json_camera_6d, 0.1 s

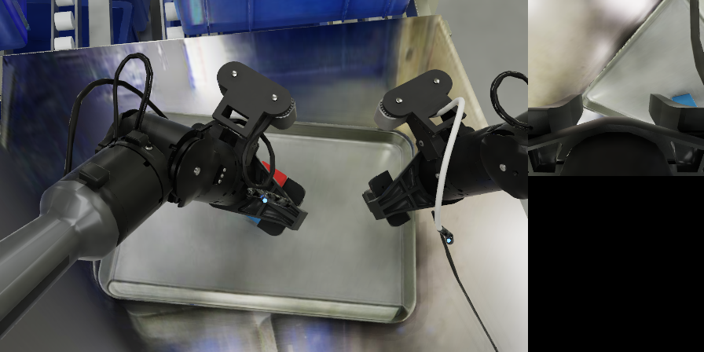R 162 6 731, -24 13 96, -85 45 -27, 85. L -10 8 694, 31 10 95, -80 -51 32, 85. Camera 710, 0 -52 -86
{"right": {"position": [0.162, 0.006, 0.731], "rotation": [0.464, 0.886, -0.005, -0.853, 0.446, -0.270], "gripper": 0.085}, "left": {"position": [-0.010, 0.008, 0.694], "rotation": [-0.515, 0.853, 0.079, -0.799, -0.512, 0.316], "gripper": 0.085}}

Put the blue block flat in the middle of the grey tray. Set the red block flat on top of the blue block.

{"right": {"position": [0.162, 0.006, 0.731], "rotation": [0.465, 0.886, -0.004, -0.853, 0.446, -0.270], "gripper": 0.086}, "left": {"position": [-0.037, 0.028, 0.672], "rotation": [-0.522, 0.850, 0.063, -0.801, -0.515, 0.305], "gripper": 0.085}}
